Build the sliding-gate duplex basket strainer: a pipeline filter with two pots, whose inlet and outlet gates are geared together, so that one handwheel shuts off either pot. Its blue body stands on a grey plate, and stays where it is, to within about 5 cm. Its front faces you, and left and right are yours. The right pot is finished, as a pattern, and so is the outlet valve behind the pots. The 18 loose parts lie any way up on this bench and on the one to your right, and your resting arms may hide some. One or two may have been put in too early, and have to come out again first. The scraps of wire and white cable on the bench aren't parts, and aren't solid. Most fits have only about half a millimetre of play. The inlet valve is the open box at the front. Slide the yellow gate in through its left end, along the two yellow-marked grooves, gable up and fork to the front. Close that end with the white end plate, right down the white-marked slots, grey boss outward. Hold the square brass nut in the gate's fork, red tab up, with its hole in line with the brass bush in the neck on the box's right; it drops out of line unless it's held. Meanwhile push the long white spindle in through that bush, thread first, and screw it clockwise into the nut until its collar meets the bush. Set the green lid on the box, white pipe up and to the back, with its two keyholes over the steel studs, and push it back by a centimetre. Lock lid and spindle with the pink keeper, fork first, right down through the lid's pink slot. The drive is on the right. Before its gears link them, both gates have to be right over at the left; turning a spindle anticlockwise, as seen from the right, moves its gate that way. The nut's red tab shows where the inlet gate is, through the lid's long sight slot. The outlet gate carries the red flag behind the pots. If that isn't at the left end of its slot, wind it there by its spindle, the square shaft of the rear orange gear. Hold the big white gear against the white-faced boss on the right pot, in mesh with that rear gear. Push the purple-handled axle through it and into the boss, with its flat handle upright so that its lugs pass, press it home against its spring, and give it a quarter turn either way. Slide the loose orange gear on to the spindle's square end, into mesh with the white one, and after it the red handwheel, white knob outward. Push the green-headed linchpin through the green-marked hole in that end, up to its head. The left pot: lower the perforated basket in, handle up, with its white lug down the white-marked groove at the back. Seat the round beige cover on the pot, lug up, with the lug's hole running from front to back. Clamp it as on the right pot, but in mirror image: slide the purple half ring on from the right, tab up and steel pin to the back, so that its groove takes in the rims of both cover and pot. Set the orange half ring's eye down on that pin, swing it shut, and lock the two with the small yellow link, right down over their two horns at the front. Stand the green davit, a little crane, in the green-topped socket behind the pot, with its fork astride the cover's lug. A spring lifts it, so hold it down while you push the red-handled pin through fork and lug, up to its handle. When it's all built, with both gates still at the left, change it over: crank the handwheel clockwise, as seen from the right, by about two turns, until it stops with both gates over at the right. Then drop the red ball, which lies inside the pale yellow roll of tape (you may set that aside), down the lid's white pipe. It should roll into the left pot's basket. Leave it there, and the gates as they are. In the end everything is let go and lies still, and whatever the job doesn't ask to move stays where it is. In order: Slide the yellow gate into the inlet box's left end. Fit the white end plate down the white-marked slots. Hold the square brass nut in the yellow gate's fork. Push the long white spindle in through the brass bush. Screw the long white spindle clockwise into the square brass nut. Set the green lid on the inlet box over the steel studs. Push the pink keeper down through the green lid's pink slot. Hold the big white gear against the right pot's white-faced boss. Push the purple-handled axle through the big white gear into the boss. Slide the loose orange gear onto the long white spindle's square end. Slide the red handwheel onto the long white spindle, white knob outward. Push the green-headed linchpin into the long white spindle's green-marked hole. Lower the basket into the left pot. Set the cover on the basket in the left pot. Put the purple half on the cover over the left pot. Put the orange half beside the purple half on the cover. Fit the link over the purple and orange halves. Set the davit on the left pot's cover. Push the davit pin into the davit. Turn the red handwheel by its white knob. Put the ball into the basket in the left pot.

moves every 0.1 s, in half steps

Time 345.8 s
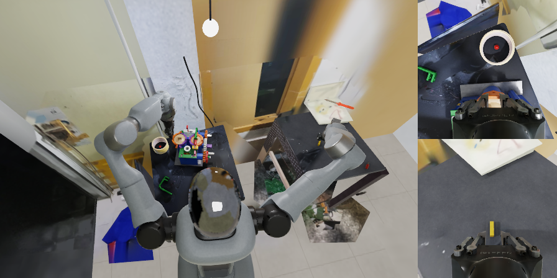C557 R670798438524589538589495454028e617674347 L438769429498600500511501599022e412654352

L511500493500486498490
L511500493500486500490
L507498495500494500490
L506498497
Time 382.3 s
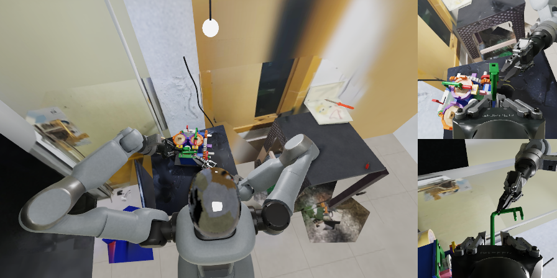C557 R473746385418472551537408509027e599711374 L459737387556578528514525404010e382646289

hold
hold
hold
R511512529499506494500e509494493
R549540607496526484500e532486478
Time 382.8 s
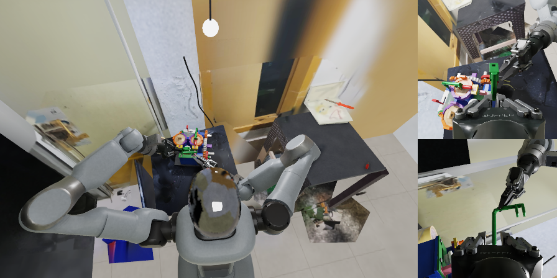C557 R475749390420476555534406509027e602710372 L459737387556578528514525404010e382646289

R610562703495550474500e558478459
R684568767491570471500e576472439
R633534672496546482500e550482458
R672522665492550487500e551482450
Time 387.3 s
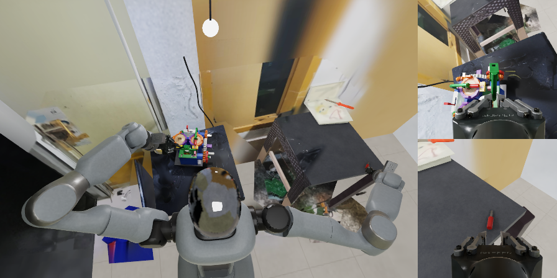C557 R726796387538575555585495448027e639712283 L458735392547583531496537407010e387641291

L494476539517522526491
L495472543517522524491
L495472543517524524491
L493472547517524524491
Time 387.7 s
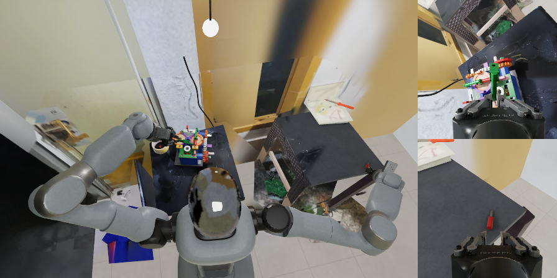C557 R726796387538575555585495448027e639712283 L456730400537586534473545415010e394636296

L493472547515524524491
L494472549513526525491
L494472551513526525491
L492474553515526522491
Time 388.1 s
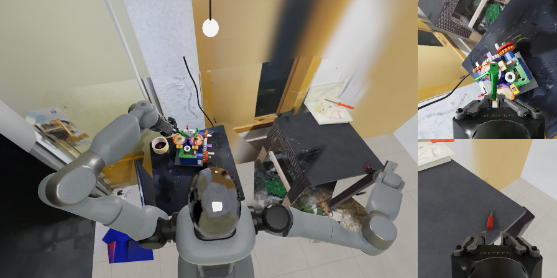C557 R726796387538575555585495448027e639712283 L455724410527589537449546428010e401633302

L494478553513526523491
L494484553513526523491
L494486553513528523491
L494492549510528521491
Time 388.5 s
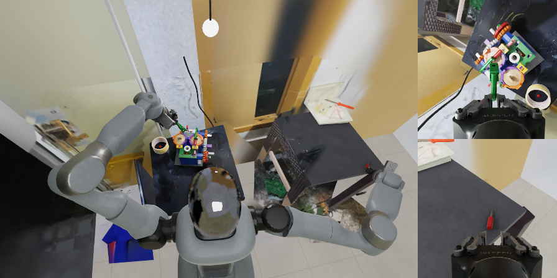C557 R726796387538575555585495448027e639712283 L453721421520589540428541444010e405631308

L496496549510528521491
L495504547511528523491
L497512545509528523491
L497524541508528521491
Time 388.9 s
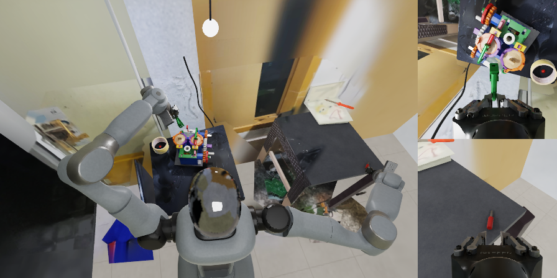C557 R726796387538575555585495448027e639712283 L451723430513589544412531465010e408632315

L496532539508528521491
L498546532506528521491
L501554528506528521491e491522543
L500566520505526522491e487524542
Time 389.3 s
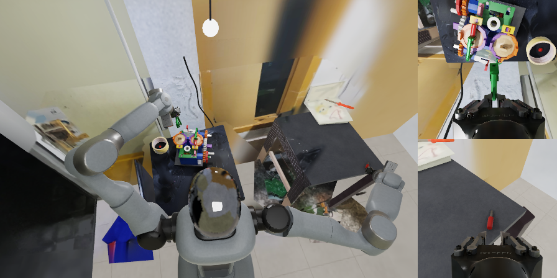C557 R726796387538575555585495448027e639712283 L450732438507588547402516485010e408635323

L505568511504524518491
L505556506504520514491
L504548502501514510491
L502542500501510508491
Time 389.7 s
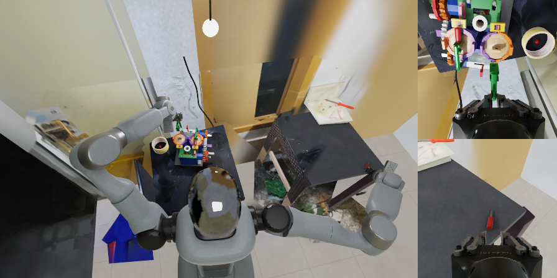C557 R726796387538575555585495448027e639712283 L450742440505587549400506498010e408638329

L502538498501508506491
L502532498500506504491
L500528498500506504491
L500522498500504504491
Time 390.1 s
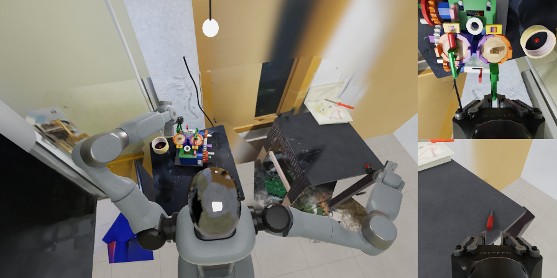C557 R726796387538575555585495448027e639712283 L450748440504587549400503503010e408639331

L500520498500504504491
L500518500
L500518498500504502491
L500518498500504504491
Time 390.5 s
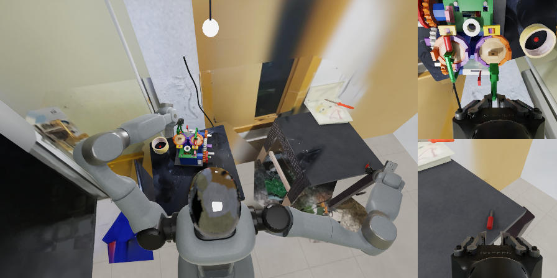C557 R726796387538575555585495448027e639712283 L450751440503587550400501506010e408640333

L500514498
L500508498
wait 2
L500504500
L500508500500500498491
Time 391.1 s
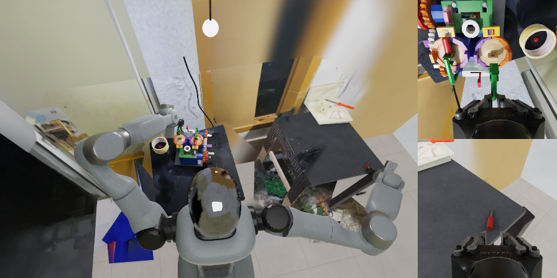C557 R726796387538575555585495448027e639712283 L450752440503587550400500506010e408640333

L500512500
L498516500
L500512498
L500512498
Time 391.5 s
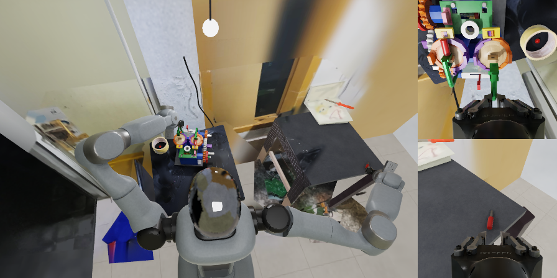C557 R726796387538575555585495448027e639712283 L450754440504587550400501506010e408641334

L500514500
L500514498
L500514498
L500514500
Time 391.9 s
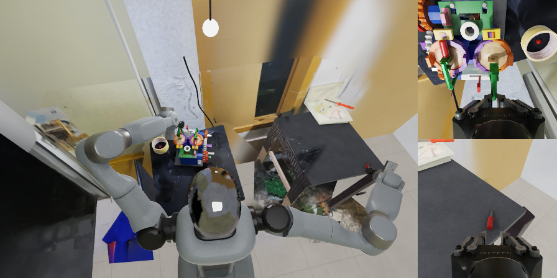C557 R726796387538575555585495448027e639712283 L450757440504587550400501506010e408642335

L500512500
L500512500
L500514500
L500514498
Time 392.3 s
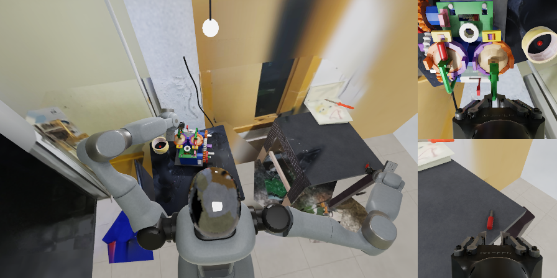C557 R726796387538575555585495448027e639712283 L450759440504587550400501506010e408643337

L500512498
L500514500
L500512500
L500514498
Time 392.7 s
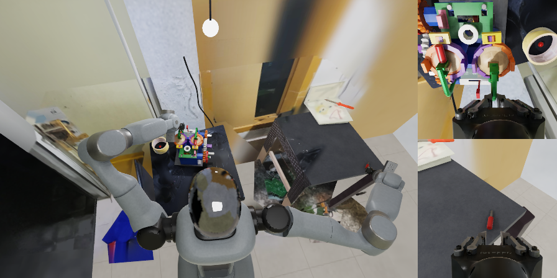C557 R726796387538575555585495448027e639712283 L450761440504587550400501506010e408644338

L500514500
L500512500
L500508500
L500508500
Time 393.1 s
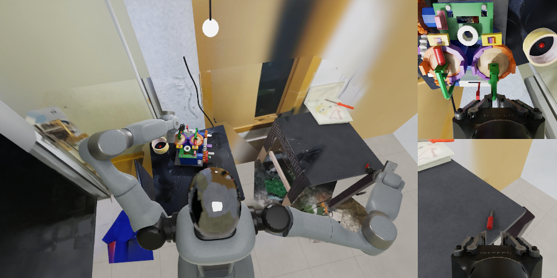C557 R726796387538575555585495448027e639712283 L450763440504587550400501506010e408644339

L500510498
L500510498
L500506500
L500504500
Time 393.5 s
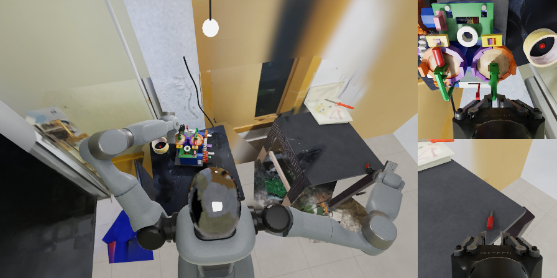C557 R726796387538575555585495448027e639712283 L450764440504587550400501506010e408645339

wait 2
R500502500502500504500e500502502
R496508498508502515500e500508504
R493514495515506526500e501516508
R494510497524508535500e501522510
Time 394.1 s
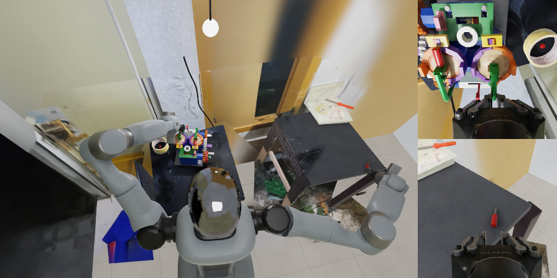C557 R723797388528574561584512447027e639715284 L450764440504587550400501506010e408645339

R494496501531510543500e500528516
R500474504537510544500e500530518
R507450511545510539500e501528522
R517430510546510535500e501524522
